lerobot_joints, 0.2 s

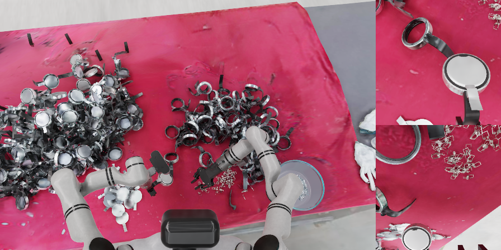R joints 52 98 -104 -40 -80 -98 252, 279 -52 142, -38 69 -62, -88 -48 1, 25. L joints -54 -85 134 102 112 85 -197, 277 140 89, 3 -4 -100, -84 -55 0, 17. Camera -5 2 1340, 42 -2 -91, -2 -100 1
{"right_j1.pos": 52.5, "right_j2.pos": 97.5, "right_j3.pos": -104.3, "right_j4.pos": -39.7, "right_j5.pos": -80.3, "right_j6.pos": -98.0, "right_j7.pos": 252.3, "right_grip.pos": 39, "left_j1.pos": -53.7, "left_j2.pos": -84.7, "left_j3.pos": 134.1, "left_j4.pos": 102.2, "left_j5.pos": 112.3, "left_j6.pos": 85.3, "left_j7.pos": -196.7, "left_grip.pos": 27}

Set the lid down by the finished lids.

{"right_j1.pos": 52.2, "right_j2.pos": 96.7, "right_j3.pos": -104.0, "right_j4.pos": -40.1, "right_j5.pos": -79.8, "right_j6.pos": -98.9, "right_j7.pos": 252.5, "right_grip.pos": 41, "left_j1.pos": -53.9, "left_j2.pos": -82.9, "left_j3.pos": 132.2, "left_j4.pos": 96.9, "left_j5.pos": 110.0, "left_j6.pos": 84.5, "left_j7.pos": -192.2, "left_grip.pos": 0}
